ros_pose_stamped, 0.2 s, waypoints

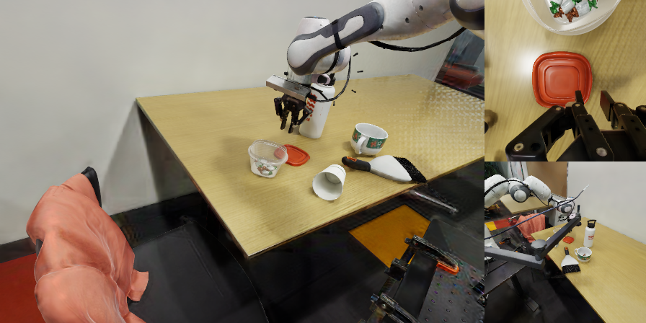R 680 -308 98, 0 1 -100, 100 2 0, 28. Camera 254 521 541, 48 -68 -55, -75 -64 14
pose: {position: {x: 0.6795, y: -0.3079, z: 0.0978}, orientation: {x: -0.699, y: -0.715, z: -0.004, w: 0.004}}
gripper: {position: 0.0277}

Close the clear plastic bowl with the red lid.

pose: {position: {x: 0.6949, y: -0.3176, z: 0.0478}, orientation: {x: -0.703, y: -0.711, z: 0.002, w: -0.003}}
gripper: {position: 0.0279}
